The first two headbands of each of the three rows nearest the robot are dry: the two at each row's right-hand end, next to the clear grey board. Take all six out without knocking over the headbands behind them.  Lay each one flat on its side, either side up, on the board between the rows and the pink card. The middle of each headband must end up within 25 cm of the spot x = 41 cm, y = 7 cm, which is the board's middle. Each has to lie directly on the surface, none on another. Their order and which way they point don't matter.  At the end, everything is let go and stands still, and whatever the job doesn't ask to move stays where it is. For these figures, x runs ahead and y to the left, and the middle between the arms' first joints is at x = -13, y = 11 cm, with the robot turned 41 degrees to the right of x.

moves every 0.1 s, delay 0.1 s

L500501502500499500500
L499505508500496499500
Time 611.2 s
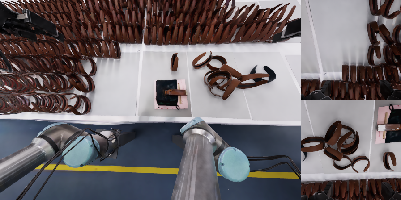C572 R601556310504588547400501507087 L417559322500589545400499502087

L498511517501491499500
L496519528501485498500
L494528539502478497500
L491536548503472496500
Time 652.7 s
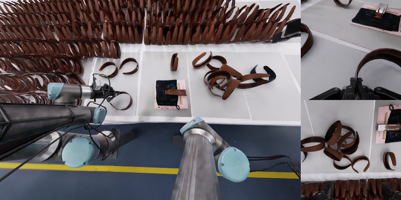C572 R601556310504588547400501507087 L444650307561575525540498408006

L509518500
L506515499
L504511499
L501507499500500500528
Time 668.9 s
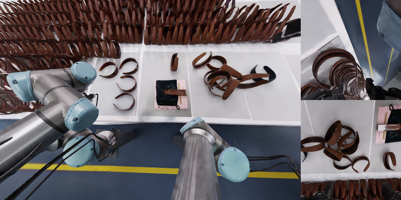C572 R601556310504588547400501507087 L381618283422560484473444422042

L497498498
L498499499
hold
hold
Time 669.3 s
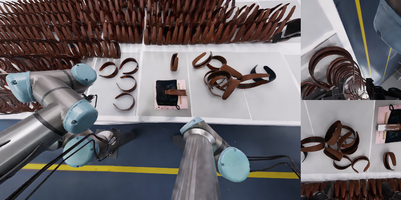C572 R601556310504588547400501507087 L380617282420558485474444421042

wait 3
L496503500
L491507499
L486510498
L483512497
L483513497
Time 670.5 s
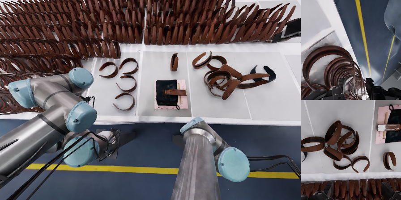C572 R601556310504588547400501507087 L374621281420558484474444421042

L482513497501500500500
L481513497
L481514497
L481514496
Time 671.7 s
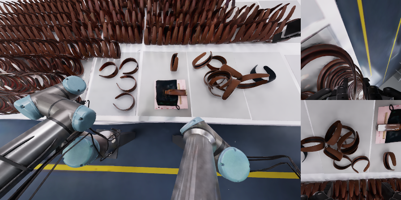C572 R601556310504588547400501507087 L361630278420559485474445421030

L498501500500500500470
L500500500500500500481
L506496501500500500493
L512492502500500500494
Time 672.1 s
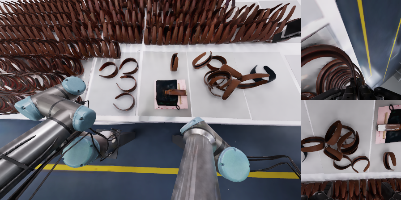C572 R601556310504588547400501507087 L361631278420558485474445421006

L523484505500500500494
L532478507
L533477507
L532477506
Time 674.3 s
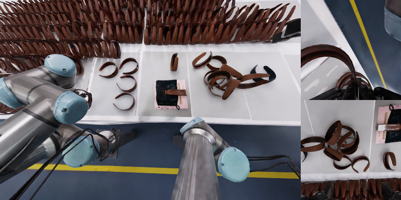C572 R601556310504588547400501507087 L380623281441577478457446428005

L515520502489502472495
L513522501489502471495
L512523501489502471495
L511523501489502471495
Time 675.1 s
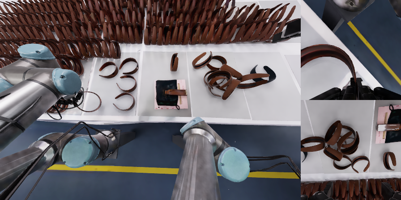C572 R601556310504588547400501507087 L387634281481591462432460439005

L508524500489502471495
L508524500489502471495
L508524500489501471495
L508524500489501471495
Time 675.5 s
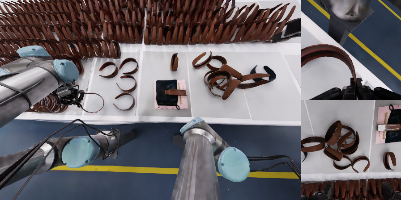C572 R601556310504588547400501507087 L389639282502589454423472443005

L508523500489501471495
L508523499489501471495
L508523499489501471495
L508523499489501473495
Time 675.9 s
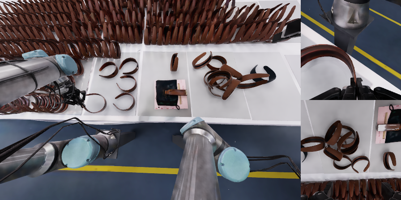C572 R601556310504588547400501507087 L391645282522581446417486446005

L507524499490501475495
L506524499492501481495
L505525499495501488495
L504525499497500493495
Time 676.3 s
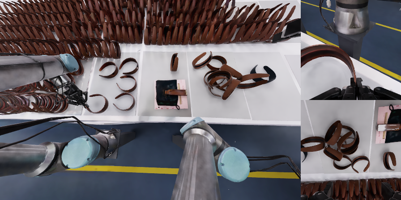C572 R601556310504588547400501507087 L393650282537570439415499447005

L503522499498500496495
L502517499
L501513498
L500509498499500500529
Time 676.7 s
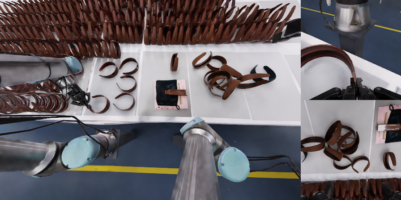C572 R601556310504588547400501507087 L394655282540568438415502448005

L500505499500500500529
L496498505500500500529
L492492511500500500529
L484482523500499504519
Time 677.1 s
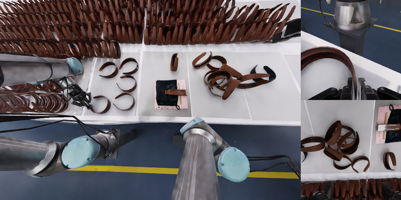C572 R601556310504588547400501507087 L393657282540567438415502448022

L477475533501498509500
L476471539502497516500
L478469543504496523500
L480469545505495527508
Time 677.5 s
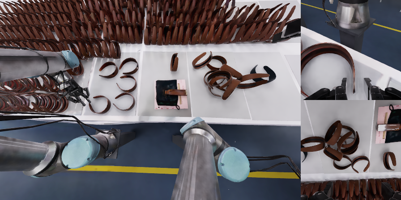C572 R601556310504588547400501507087 L389652289536570439416497446034

L482469545506495530508
L485477540506495529508
L487484535505495528508
L489491529505495525500
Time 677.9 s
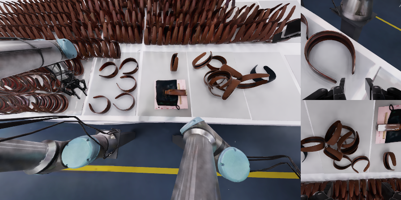C572 R601556310504588547400501507087 L384645300521580443420480443041

L490495526504496524500
L490498525504496523500
L491499523504496522500
L491499523504496522500
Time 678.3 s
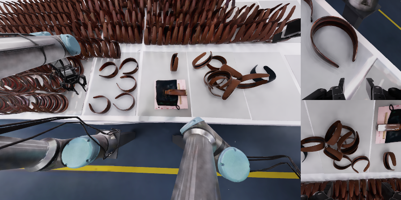C572 R601556310504588547400501507087 L382643307506584446428466439042

L491499523505496523500
L491499522505496522500
L491500523505496522500
L491500522504496523500
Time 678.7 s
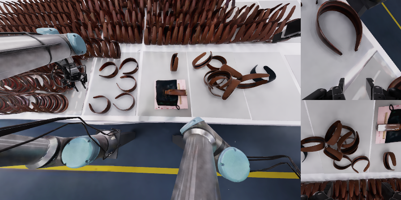C572 R601556310504588547400501507087 L380643312492586449438456435042

L492500521504496522500
L492500522504496522500
L491500523504496522500
L492500522504496522500
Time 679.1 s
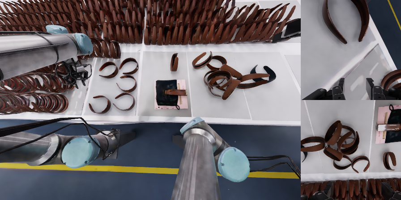C572 R601556310504588547400501507087 L378643318477585452449448432042

L488490532504496524500
L485479543505496527500
L481469552505495530500
L479462559505495531500
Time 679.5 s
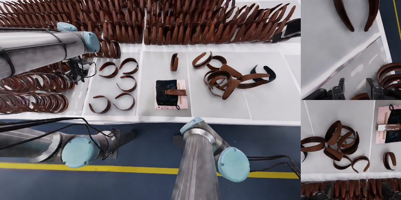C572 R601556310504588547400501507087 L375641325462580454463441428042

L478459563506494532500
L478457565506494533500
L478456565506494533500
L478456565506495533500
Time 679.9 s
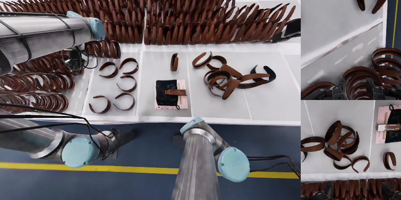C572 R601556310504588547400501507087 L370631340445570455483437424042

L482464553505496527500
L487473540504497522500
L491483526502498514500
L495491514501499509500
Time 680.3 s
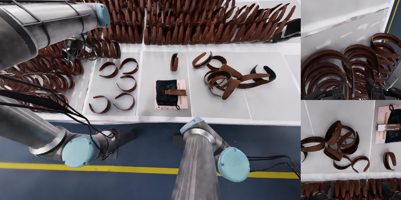C572 R601556310504588547400501507087 L366622353431557455500439421042

L497496507500499505500
L498499503
hold
hold
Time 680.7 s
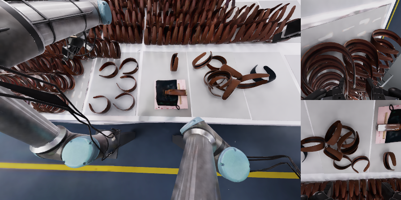C572 R601556310504588547400501507087 L365620356429554455505439421042

hold
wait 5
L496503497
L493507494501500500500
L489510491
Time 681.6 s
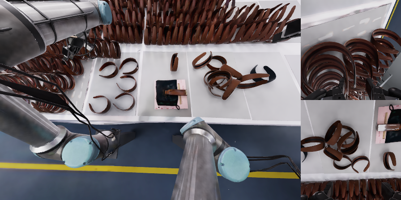C572 R601556310504588547400501507087 L364621356428553455505439421042

L487512489502500501500
L487510490
L487511489
L486511489
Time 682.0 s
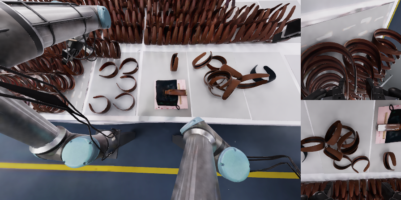C572 R601556310504588547400501507087 L362623353428553455505440420042

L486512489
L487511490
L486512489501500500488
L486512489501500500488
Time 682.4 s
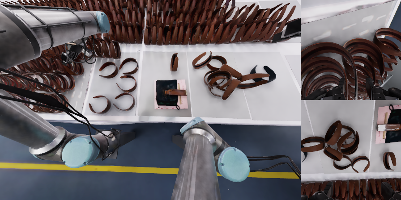C572 R601556310504588547400501507087 L358627351428553455506440420042

L487511490501500500488
L489509491
L491508493500500500480
L494505495500500500470
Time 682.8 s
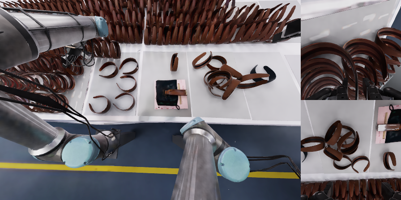C572 R601556310504588547400501507087 L355629348428553456506441420030

L497502497500500500470
L499500498500500500470
L500499499500500500481
L506495497500500500494
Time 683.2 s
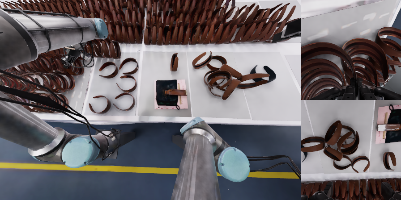C572 R601556310504588547400501507087 L354630348428553456506441420006

L512491495500500500495
L522483492500500500495
L531477489
L532476489
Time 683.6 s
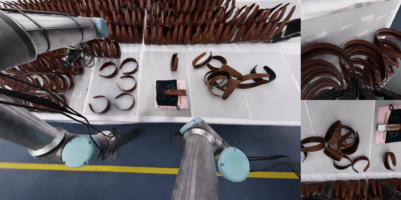C572 R601556310504588547400501507087 L357629347428553455506441420005

L530477489
L523482492
L517487494
L511492496
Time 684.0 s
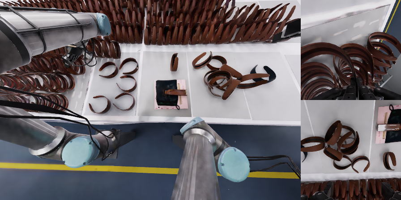C572 R601556310504588547400501507087 L363623344428553456506441420005

L506495498
L504497499
L502498499
L501498500
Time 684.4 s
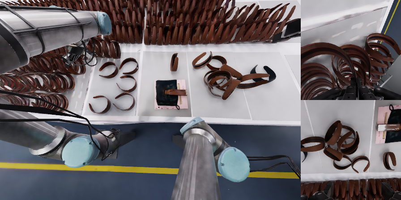C572 R601556310504588547400501507087 L365622344428553456506441420005

L501499500
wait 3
L501502497500501495495
L502504494499502491495
L504507490498504483495
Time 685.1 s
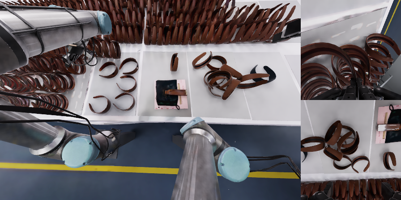C572 R601556310504588547400501507087 L366622343428554456505441420005

L505509486498505477495
L506510483497505472495
L507511482497506469495
L508512481497506467495
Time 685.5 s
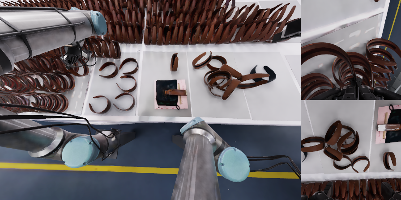C572 R601556310504588547400501507087 L367624340437565457492440421005

L508512481497506467495
L509512480497507466495
L509511480497507466495
L509511480497507466495
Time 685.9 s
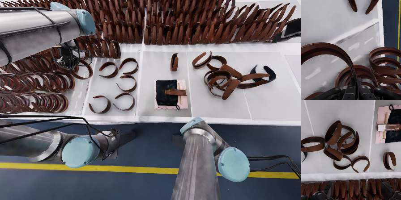C572 R601556310504588547400501507087 L369627336455579457472442423005

L509511481497507467495
L509512481497507467495
L510512481497506467495
L510512482497506466495
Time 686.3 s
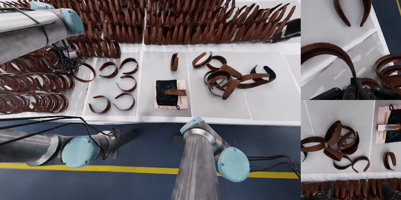C572 R601556310504588547400501507087 L371629331476587457452451427005

L510513482496506466495
L510513483496506466495
L510514484496507466495
L511515485497506466495
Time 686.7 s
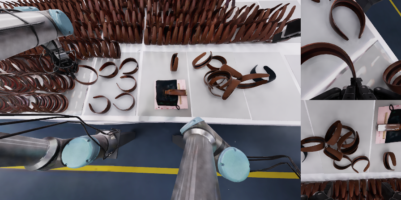C572 R601556310504588547400501507087 L374632326499589455437464431005

L511515485497506467495
L511516486497506467495
L511517487497506467495
L511518488497506470495
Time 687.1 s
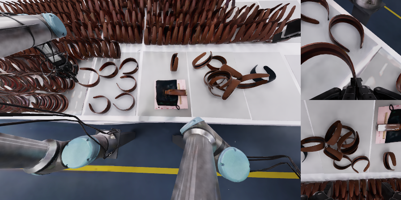C572 R601556310504588547400501507087 L377636322521585452426482436005

L511519489497505473495
L510517491498504478495
L509518492499502485495
L509519493499501491495
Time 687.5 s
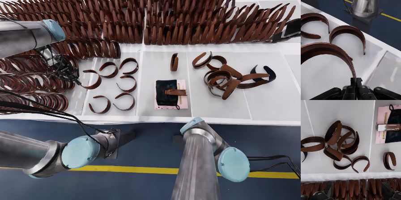C572 R601556310504588547400501507087 L380640320537577449421498439005

L509521494500501495495
L510523493
L510523494
L510524494
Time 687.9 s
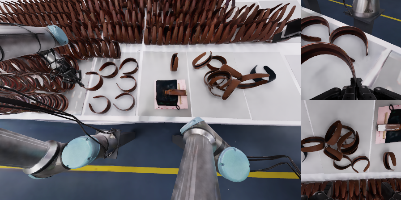C572 R601556310504588547400501507087 L382644318541575448420503440005

L510524494
L509524494
L508524495
L507525496
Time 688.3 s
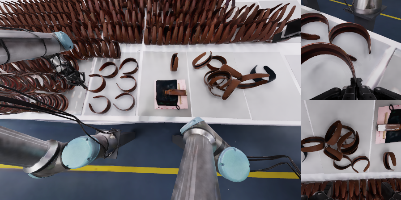C572 R601556310504588547400501507087 L384650317541575448420503440005

L506525497
L504522497
L503518498
L502514499
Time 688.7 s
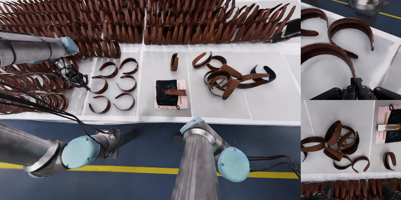C572 R601556310504588547400501507087 L385655316541575448420503440005

L501509499499500500529
L501506499499500500529
L499498500499500500529
L498492502500500500529
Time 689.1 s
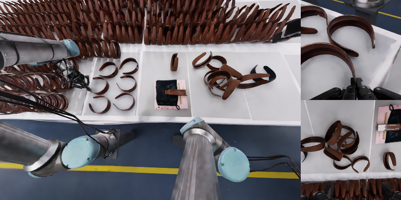C572 R601556310504588547400501507087 L386657316541575448420503440010

L497481504500500500519
L495472506
L496457504
L498444502
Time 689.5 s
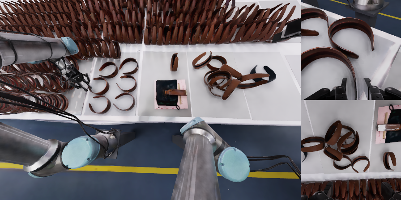C572 R601556310504588547400501507087 L386654317541575448420503440034

L500435499500500500508
L501429498500500500508
L502426497500500500508
L502425496500500500508
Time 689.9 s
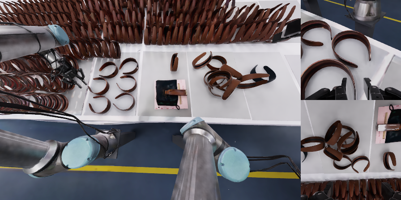C572 R601556310504588547400501507087 L385639317542575448420503440036

L502438497
L502452497
L501469498
L501482499
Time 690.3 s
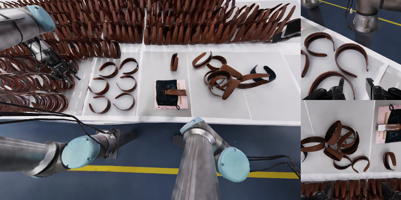C572 R601556310504588547400501507087 L386624316542574448420503440042

L500491500
L500496501
hold
hold
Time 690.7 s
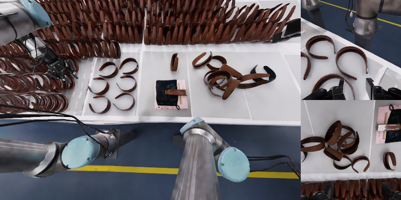C572 R601556310504588547400501507087 L386620316542575448420503440042

hold
hold
hold
hold
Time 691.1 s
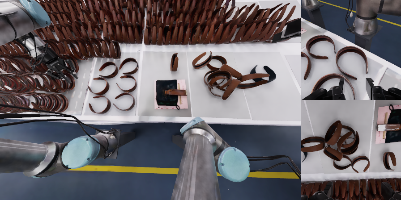C572 R601556310504588547400501507087 L386620316541575448420503440042

hold
hold
hold
hold
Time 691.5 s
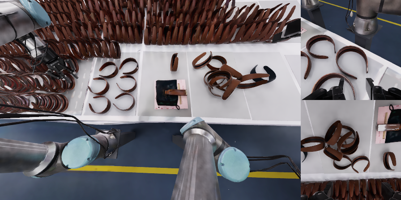C572 R601556310504588547400501507087 L386620316541575448420503440042

hold
hold
hold
hold
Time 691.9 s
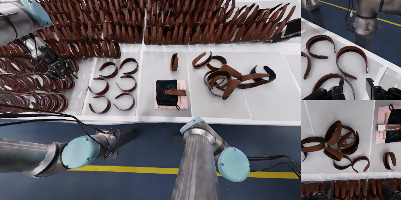C572 R601556310504588547400501507087 L386621316542575448420503440042

done
